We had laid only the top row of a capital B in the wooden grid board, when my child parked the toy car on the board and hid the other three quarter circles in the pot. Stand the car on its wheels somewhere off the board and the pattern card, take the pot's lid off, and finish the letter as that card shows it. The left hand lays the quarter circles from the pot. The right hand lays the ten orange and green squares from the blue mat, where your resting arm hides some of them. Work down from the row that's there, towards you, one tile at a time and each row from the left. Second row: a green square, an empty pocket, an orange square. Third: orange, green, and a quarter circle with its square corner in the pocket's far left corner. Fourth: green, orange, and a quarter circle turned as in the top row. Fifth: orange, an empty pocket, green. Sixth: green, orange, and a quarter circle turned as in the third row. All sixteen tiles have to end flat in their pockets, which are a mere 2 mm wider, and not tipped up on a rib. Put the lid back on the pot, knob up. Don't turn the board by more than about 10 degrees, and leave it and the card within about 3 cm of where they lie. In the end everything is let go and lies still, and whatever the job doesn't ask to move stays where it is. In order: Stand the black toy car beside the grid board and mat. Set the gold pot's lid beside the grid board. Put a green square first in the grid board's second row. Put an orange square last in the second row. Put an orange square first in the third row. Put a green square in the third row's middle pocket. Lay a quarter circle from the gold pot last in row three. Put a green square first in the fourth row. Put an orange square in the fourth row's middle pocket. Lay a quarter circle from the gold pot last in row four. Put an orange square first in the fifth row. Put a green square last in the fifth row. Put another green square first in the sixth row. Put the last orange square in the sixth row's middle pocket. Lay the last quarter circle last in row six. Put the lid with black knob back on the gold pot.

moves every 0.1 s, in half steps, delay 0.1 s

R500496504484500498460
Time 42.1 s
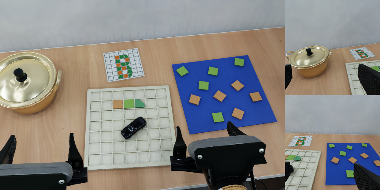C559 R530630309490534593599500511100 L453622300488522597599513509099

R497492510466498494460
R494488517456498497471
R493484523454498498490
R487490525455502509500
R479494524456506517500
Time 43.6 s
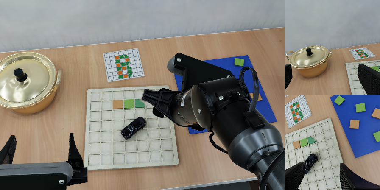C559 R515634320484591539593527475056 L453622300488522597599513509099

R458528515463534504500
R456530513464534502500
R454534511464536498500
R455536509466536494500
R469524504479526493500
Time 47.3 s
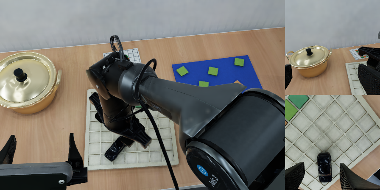C559 R488651313503600497574496433056 L453622300488522597599513509099

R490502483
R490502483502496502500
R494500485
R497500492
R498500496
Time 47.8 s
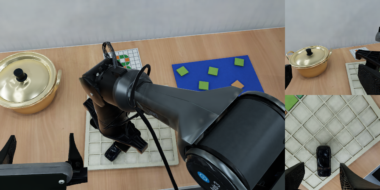C559 R486651310503600497576496435056 L453622300488522597599513509099

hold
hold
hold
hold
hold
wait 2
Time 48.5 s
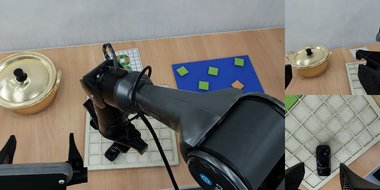C559 R486651310502600498576497435056 L453622300488522597599513509099

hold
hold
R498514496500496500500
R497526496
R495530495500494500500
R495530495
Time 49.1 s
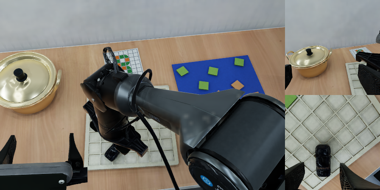C559 R485653309501600499576498436056 L453622300488522597599513509099

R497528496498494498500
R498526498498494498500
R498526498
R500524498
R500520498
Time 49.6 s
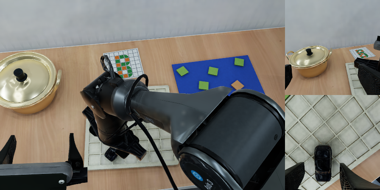C559 R484658309501600499578499437056 L453622300488522597599513509099

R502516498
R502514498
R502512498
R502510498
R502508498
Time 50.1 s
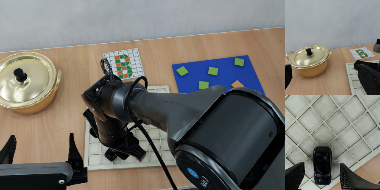C559 R484659309501600499578499437056 L453622300488522597599513509099

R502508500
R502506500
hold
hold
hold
